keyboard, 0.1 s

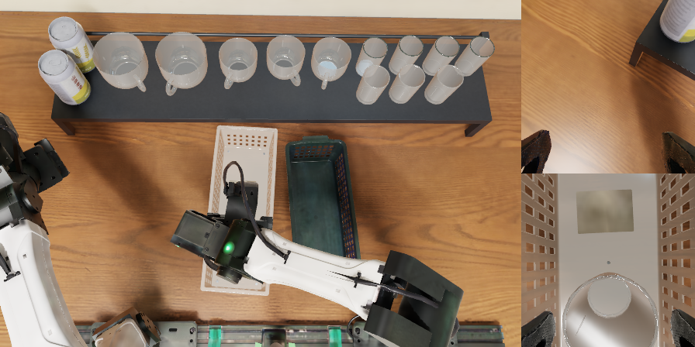R -16 848 171, 3 90 43, 100 0 -6, 73. L -375 708 245, -33 77 54, 85 0 52, 70. Camera 928, 3 95 31, 100 -3 0

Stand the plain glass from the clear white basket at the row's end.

R> f4 w1 x12
